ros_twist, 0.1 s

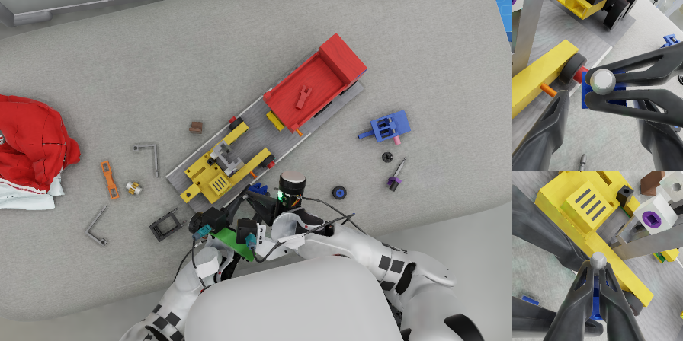R 241 4 95, 57 51 -64, 82 -29 49, 5. L 245 -6 69, 72 -67 -17, -54 -70 46, 38. Camera 204 9 1023, 9 -3 -100, -22 -97 1

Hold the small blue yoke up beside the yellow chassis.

right_twist: {linear: {x: 0.000, y: 0.000, z: 0.000}, angular: {x: 0.00, y: 0.00, z: 0.00}}
right_gripper: {position: 0.000}
left_twist: {linear: {x: 0.000, y: 0.000, z: 0.000}, angular: {x: 0.00, y: 0.00, z: 0.00}}
left_gripper: {position: 0.038}
